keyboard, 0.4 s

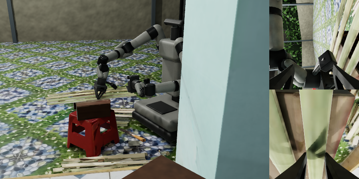R -239 645 1624, -25 97 -8, 36 2 -93, 25. L -45 538 1613, -54 11 84, 4 99 -10, 56. Camera 1032, 0 34 94, 100 0 0

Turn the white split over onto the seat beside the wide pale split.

R> r26 s1 z17
